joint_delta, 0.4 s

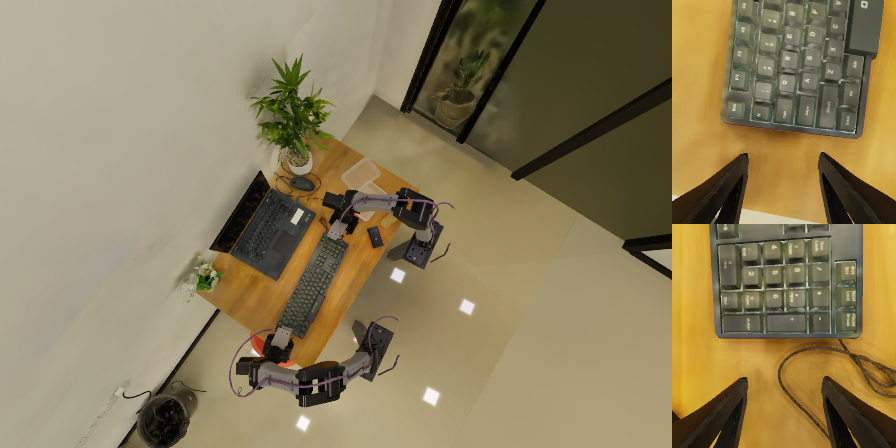R joints 9 111 68 -45 -23 -80, 326 -131 42, -4 39 -92, 100 -1 -4, 55. L joints 30 122 83 -63 22 114, 327 364 40, 2 -42 -91, -99 -13 4, 53. Camera 259 74 1307, 8 -17 -98, -89 -46 1

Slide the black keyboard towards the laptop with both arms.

R505491496505499505499 L502476487506500505501
